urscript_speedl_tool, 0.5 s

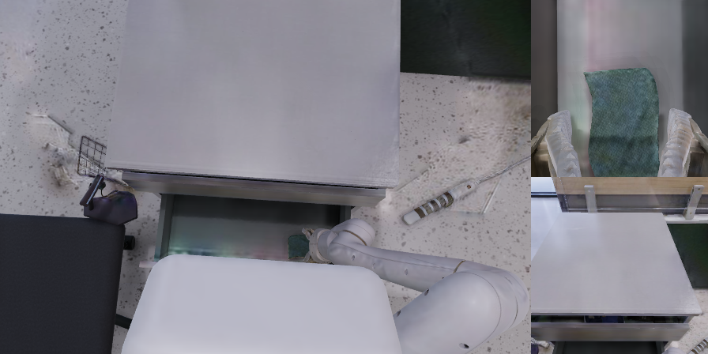R 119 1371 83, -35 93 2, 8 1 100, 86. Camera 917, 0 98 21, 100 0 0

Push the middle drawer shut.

speedl(in_tool([0.046, -0.082, -0.204, -0.03, 0.04, -0.02]), a=5)
rq_move(133)
